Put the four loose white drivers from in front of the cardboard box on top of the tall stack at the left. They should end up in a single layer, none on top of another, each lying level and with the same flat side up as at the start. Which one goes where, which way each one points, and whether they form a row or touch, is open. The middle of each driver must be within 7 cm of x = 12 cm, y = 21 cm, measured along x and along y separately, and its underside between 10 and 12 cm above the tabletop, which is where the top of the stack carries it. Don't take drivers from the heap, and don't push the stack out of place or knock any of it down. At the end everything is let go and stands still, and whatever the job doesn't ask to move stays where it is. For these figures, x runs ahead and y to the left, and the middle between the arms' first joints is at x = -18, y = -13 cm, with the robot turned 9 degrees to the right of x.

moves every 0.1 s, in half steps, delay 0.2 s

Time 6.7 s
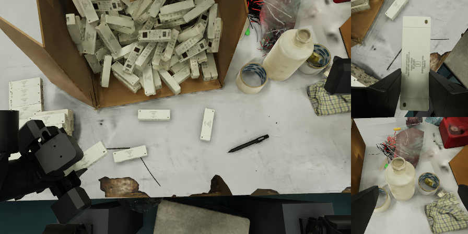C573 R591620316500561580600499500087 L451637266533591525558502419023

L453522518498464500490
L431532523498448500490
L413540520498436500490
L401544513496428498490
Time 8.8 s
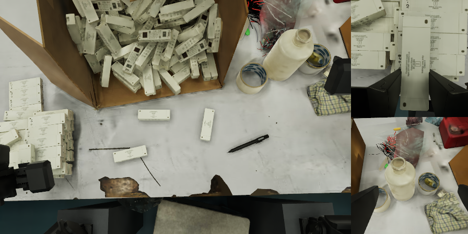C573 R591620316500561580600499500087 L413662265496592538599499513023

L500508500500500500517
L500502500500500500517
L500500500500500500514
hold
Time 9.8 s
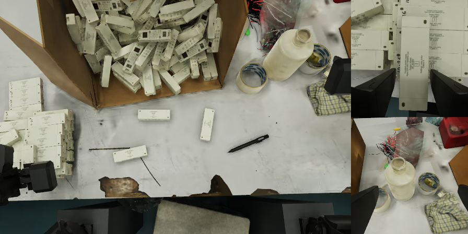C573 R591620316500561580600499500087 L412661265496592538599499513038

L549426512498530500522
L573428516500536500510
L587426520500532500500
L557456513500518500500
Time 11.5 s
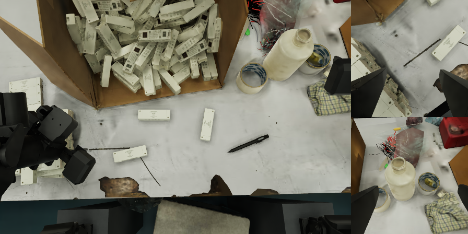C573 R591620316500561580600499500087 L448662281528593523568498427059

L593580471502570498500
L555550475502544498500
L521520489502518498500
L502504498
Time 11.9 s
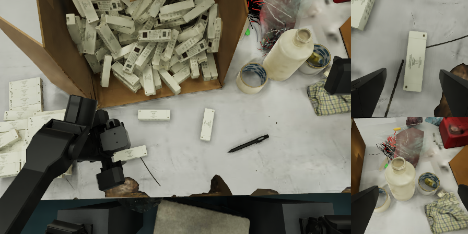C573 R591620316500561580600499500087 L466678277539592507524497403059

L500500500
hold
hold
hold
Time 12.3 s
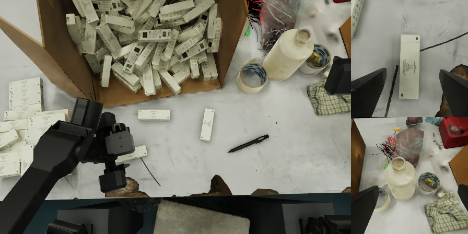C573 R591620316500561580600499500087 L466679277539592507522498403059

hold
L496512502
L494524504
L492530504
L494522502498500502500
L496522500498500500493
L498524502500500500493
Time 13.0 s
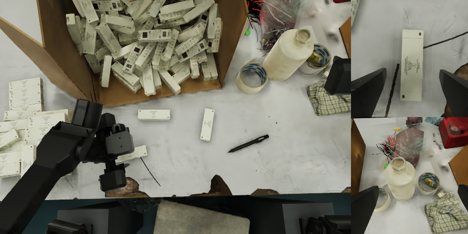C573 R591620316500561580600499500087 L465683278539592506523497403059

L500530500
L500530500
L500518498
L500510500500500500494
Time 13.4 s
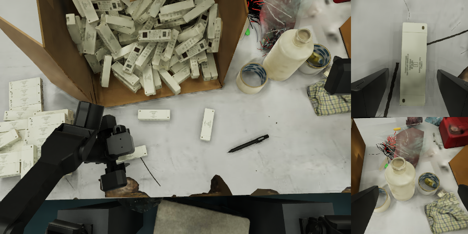C573 R591620316500561580600499500087 L465688278539592506523497403051

L500510500500500500494
L500508500500500500463
L500504500500500500469
L500502500500500500477
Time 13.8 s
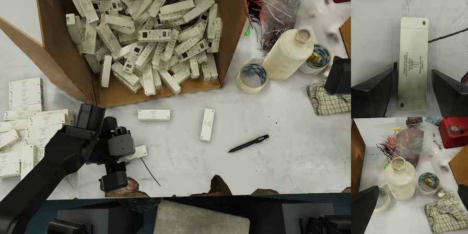C573 R591620316500561580600499500087 L465690278539592506523497403034

L500500500500500500488
L500502498500500500488
L500502498500500500488
L500472498
L500440500
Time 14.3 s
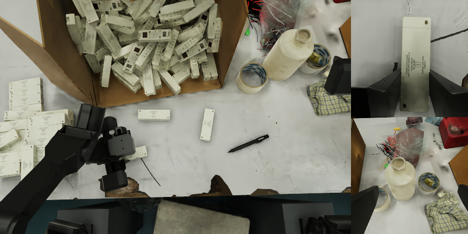C573 R591620316500561580600499500087 L465690278539592507523497403023

L488422505500486502490
L474424505498472502490
L463424512500462502490
L457424512500458502490
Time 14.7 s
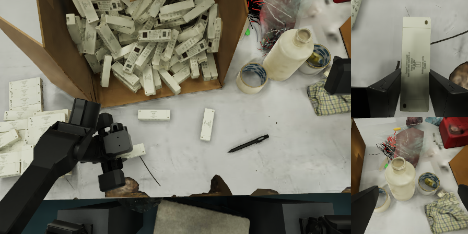C573 R591620316500561580600499500087 L463678278537592509532497405023

L453424512498458504490
L452424510498458504490
L472454507500476502490
L490484502502492500490
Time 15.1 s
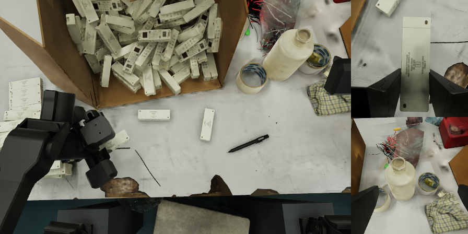C573 R591620316500561580600499500087 L454663281531593518557497418023

hold
hold
hold
hold
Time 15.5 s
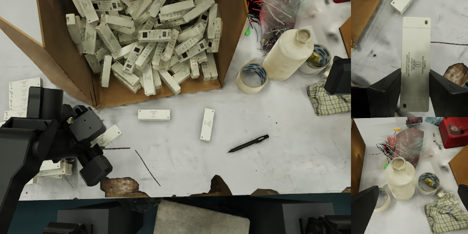C573 R591620316500561580600499500087 L453661281530593520560498420023

L490498506500492500490
L461496522500470500490
L422492538500442500490
L386490546500418500490
L362486541502406500490
L353486529504402500490
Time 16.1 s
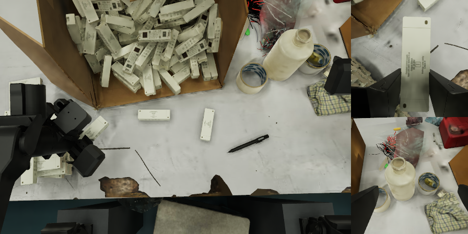C573 R591620316500561580600499500087 L440660287520594529584498446023

L358486513504410500490
L384488500504428500490
L426490496504454500490
L470496497502480500490
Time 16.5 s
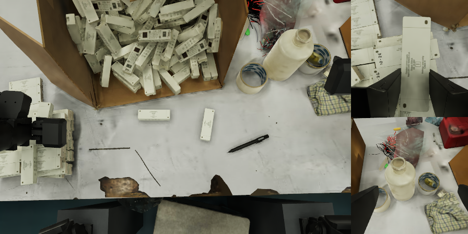C573 R591620316500561580600499500087 L414657290498593537600500505023

L494500500
hold
hold
hold
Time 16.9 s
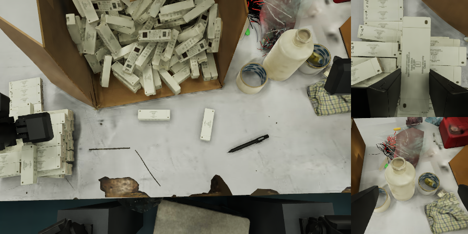C573 R591620316500561580600499500087 L411657290495593537599500513023

L500512500
L500524500
L500532500
L500528500498502500490
L500520500
L500514498
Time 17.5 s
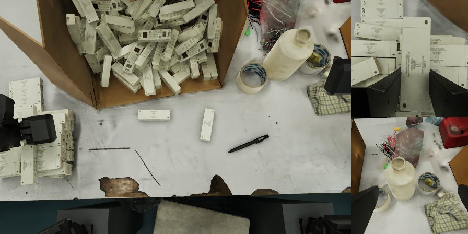C573 R591620316500561580600499500087 L411662290495593537599500513023

L500508498500500500517
L500504500500500500517
L500502500500500500514
hold
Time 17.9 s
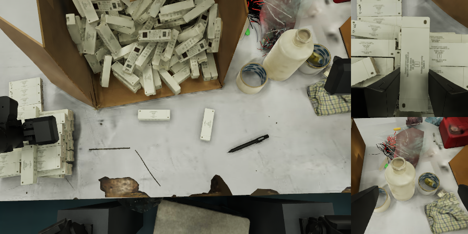C573 R591620316500561580600499500087 L411664290495593537599500512043

hold
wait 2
L500466500
L500432500
L524418493498504498522
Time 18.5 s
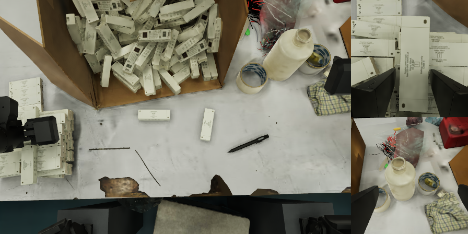C573 R591620316500561580600499500087 L411662290495593537599500512038

L547424482494510496522
L571426474494512498510
L583424470494512500500
L589424468496514500500
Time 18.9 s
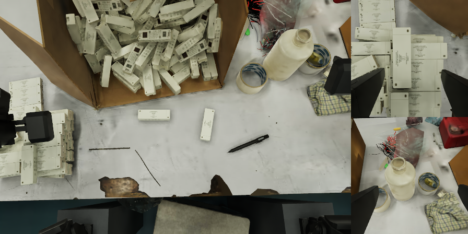C573 R591620316500561580600499500087 L418646288499594534600499506059

L589426468496514500500
L589426470508514502500
L589424470518514501500
L553454481514508499500
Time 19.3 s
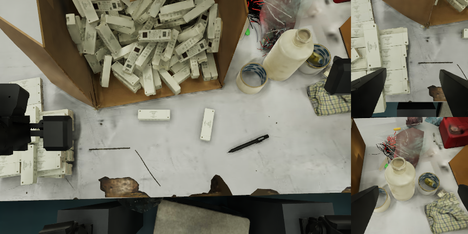C573 R591620316500561580600499500087 L436631282500594533600501496059

L518484493
hold
hold
hold
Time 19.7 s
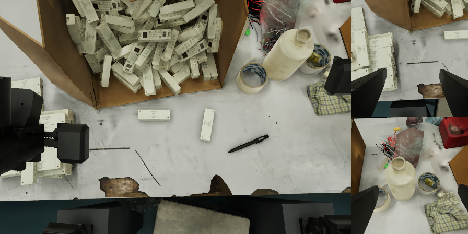C573 R591620316500561580600499500087 L442625279501592539600502493059

hold
L506504510
L526512535
L555528567496502500500
L591548592494504498500
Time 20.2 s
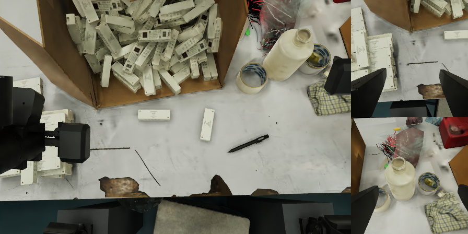C573 R591620316500561580600499500087 L444626282501592539600502492059

L631568600496506498500
L667588592498508500500
L696608570498508502500
L710622538500506502500
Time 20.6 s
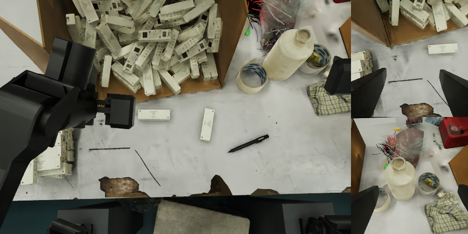C573 R591620316500561580600499500087 L469640300502593536599502489059

L708632502502506500500
L693628472502506500500
L660616454502506500500
L618590454504504498500
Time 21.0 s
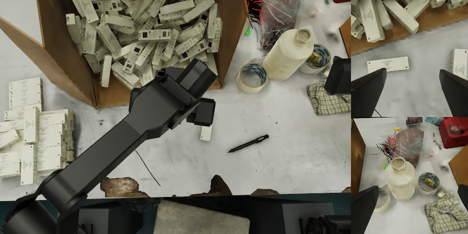C573 R591620316500561580600499500087 L509666302502593537599505483059

L570556466
L527522487
L504502498
hold
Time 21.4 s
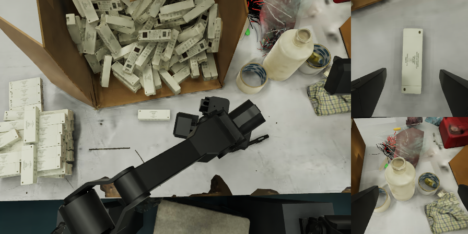C573 R591620316500561580600499500087 L525680294503592538598505481059

hold
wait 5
L500512502500500500493
L500526504500500502493
L500532504
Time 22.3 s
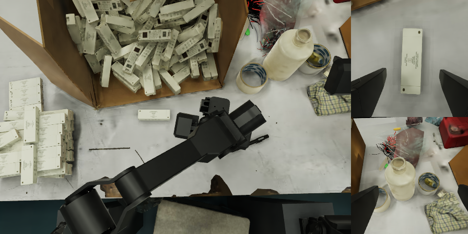C573 R591620316500561580600499500087 L525680295503592539598505482055

L500530504
L500530502
L498530502
L498526502
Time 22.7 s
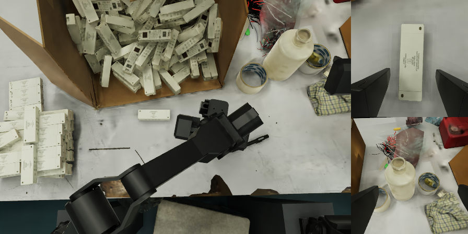C573 R591620316500561580600499500087 L524686295502592539598506482051

L500518502500502500494
L500516500500502500494
L500508502500502500462
L502504500500500500469
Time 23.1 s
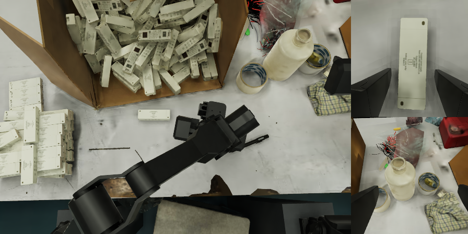C573 R591620316500561580600499500087 L524690295502592539598506481042

L502500500500500500477
L500500500500500500488
L500500500500500500488
L500500500500500500488
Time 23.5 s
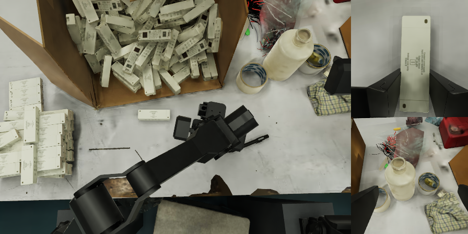C573 R591620316500561580600499500087 L524691295502592539598506481023

L500470500
L502440500
L478424493498494500490
L453424486496490500490
L429428480494486502490
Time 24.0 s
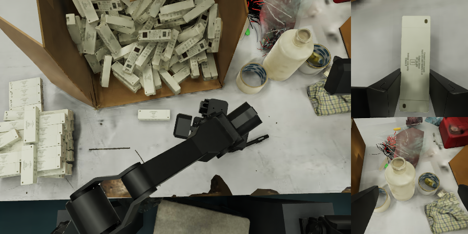C573 R591620316500561580600499500087 L523681295502592539598506481023

L413428476494486502490
L445456483496492500490
L482484495
hold
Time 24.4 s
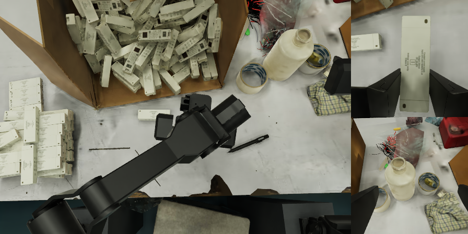C573 R591620316500561580600499500087 L510667292498593536599506490023

hold
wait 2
L492498502
L469492512500498500490
L437482523498496500490
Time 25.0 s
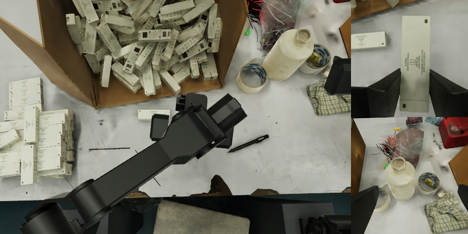C573 R591620316500561580600499500087 L510668292498594535599506490023

L405474529498494500490
L379468526496492500490
L359468517496492500490
L344468506496492498490
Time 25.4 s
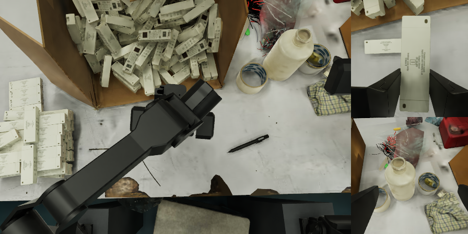C573 R591620316500561580600499500087 L493663297497594533600505494023

L337472490498492498490
L340476470500492498490
L345482452502490498490
L361488437502490498490
